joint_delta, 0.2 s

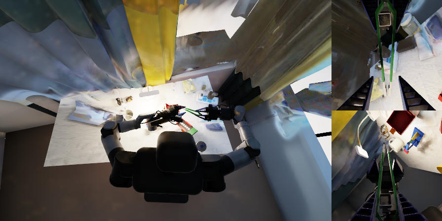R joints -35 -68 42 -66 -161 79 -69, 367 -202 240, 14 96 -24, -70 -8 -71, 32. L joints -50 43 -66 -106 15 13 99, 397 -124 205, 38 -88 -29, -70 -7 -71, 45. Camera 42 21 1297, 30 0 -95, 3 -100 1

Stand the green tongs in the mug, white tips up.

R500500500500500500500468 L495486496516499499502499
